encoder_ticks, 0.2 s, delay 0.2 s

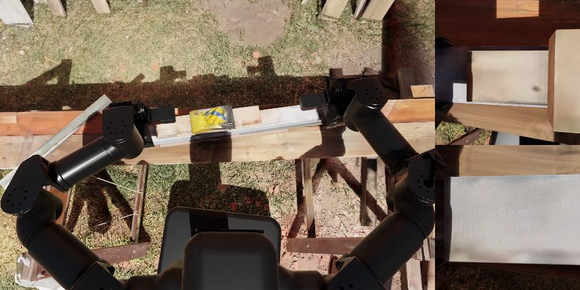R joints -79 -55 96 -73 -4 13 74, 527 -388 36, 0 1 -100, 99 11 0, 92. L joints -76 54 -88 -112 -2 65 -81, 456 264 71, 0 1 -100, -99 -12 0, 63. Camera 158 13 1015, 26 -1 -97, -2 -100 0
1154,1426,3140,1212,2006,2192,2890,92,1187,2659,1048,773,2021,2793,1129,63

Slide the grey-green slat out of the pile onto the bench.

1154,1425,3141,1196,2009,2211,2887,92,1187,2659,1048,773,2021,2793,1129,22
